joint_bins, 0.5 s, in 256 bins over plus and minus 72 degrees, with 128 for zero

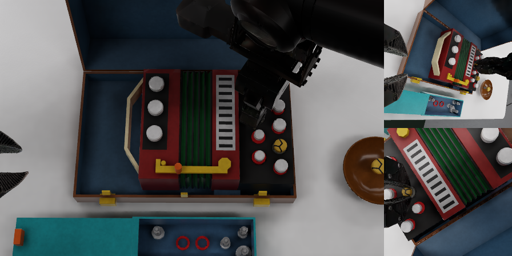R joints -94 -11 111 -67 -87 69 10, 488 -81 73, 0 0 -100, 85 -52 0, 14. L joints -31 91 -53 -118 49 10 -37, 375 243 155, 24 -69 -68, -94 -33 0, 30. Camera 159 0 861, 36 2 -93, 3 -100 -1

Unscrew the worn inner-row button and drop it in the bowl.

116 125 152 104 174 94 171 0 128 128 128 128 128 128 128 81
